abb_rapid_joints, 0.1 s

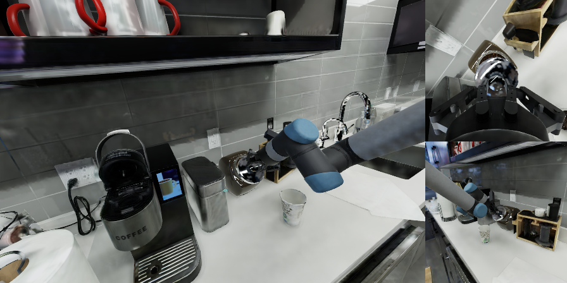R joints -173 -69 113 -179 -91 49, 663 209 359, 71 6 -70, -46 -72 -53, 38. Camera 161 547 702, 90 -29 -34, -35 -93 -12
MoveAbsJ [-173.1,-68.7,112.6,-179.3,-91.4,48.9], vmax, fine, tool0;
g_MoveTo 38.5;

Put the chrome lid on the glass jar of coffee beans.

MoveAbsJ [-175.7,-67.8,113.0,-185.5,-87.0,41.9], vmax, fine, tool0;
g_MoveTo 0.0;
